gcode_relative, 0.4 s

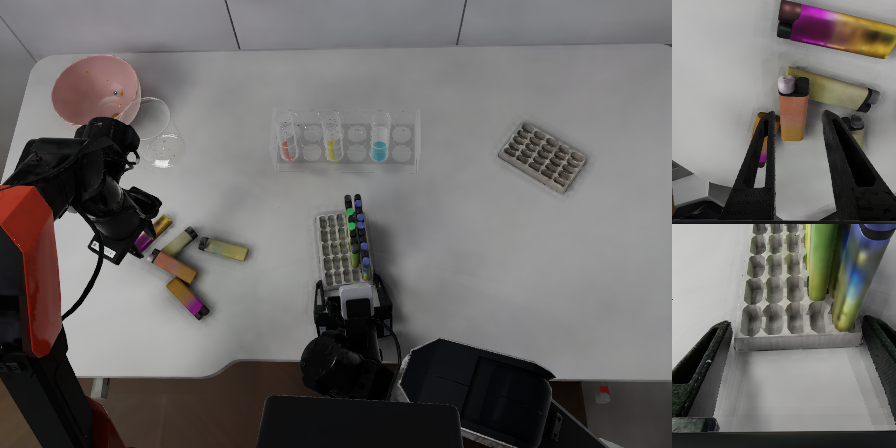R 277 10 14, 92 14 -36, 14 -99 -2, 77. L 320 313 63, -2 -4 -100, 89 -45 0, 25. Camera 8 -15 868, 40 5 -92, 3 -100 -4

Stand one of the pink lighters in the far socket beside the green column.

T1 G91 G1 X0.0 Y0.0 Z0.0 A0.0 B0.0 C0.0 S66.0
T2 G91 G1 X0.5 Y-0.9 Z-5.6 A-0.1 B-0.1 C-0.1 S25.2
